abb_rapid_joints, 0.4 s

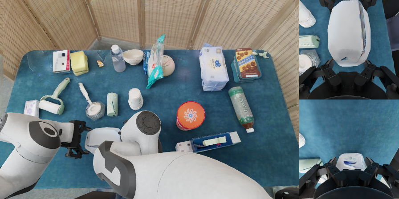R joints 24 12 24 -147 42 167 46, 324 109 63, -3 31 -95, -100 -10 0, 83. L joints 3 -6 9 -166 -49 146 96, 311 257 69, 4 -44 -90, -100 -8 0, 82. Camera 220 1 830, 37 2 -93, 7 -100 1
T_ROB_R: MoveAbsJ [23.7,12.2,24.4,-146.6,42.1,166.7,46.0], vmax, fine, tool0;
T_ROB_R: g_MoveTo 82.6;
T_ROB_L: MoveAbsJ [2.9,-6.5,9.4,-165.9,-48.7,145.6,96.3], vmax, fine, tool0;
T_ROB_L: g_MoveTo 82.2;

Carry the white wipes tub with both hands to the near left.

T_ROB_R: MoveAbsJ [23.3,11.8,24.7,-146.5,43.9,166.5,44.7], vmax, fine, tool0;
T_ROB_R: g_MoveTo 85.0;
T_ROB_L: MoveAbsJ [2.9,-5.5,10.1,-164.7,-49.8,143.9,98.3], vmax, fine, tool0;
T_ROB_L: g_MoveTo 85.0;
